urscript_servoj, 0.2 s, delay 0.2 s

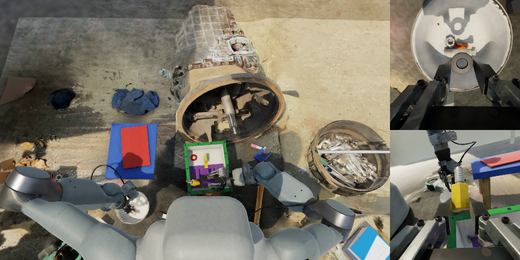R joints -37 48 -40 76 45 23 -57, 300 23 242, -12 98 -17, 98 9 -16, 24. L joints -23 -28 125 -108 -80 25 -14, 211 344 110, 0 -1 -100, -70 -71 1, 32. Camera 7 17 1583, 38 1 -93, 2 -100 -1
servoj([-0.6465, 0.8341, -0.6978, 1.3181, 0.7849, 0.4047, -0.9868]) # right
rq_move(195) # right
servoj([-0.4089, -0.4939, 2.1871, -1.8859, -1.3945, 0.4307, -0.2496]) # left
rq_move(175) # left

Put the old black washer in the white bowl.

rq_move(255) # right
servoj([-0.3314, -0.5409, 2.1656, -1.8165, -1.4064, 0.3830, -0.2556]) # left
rq_move(209) # left
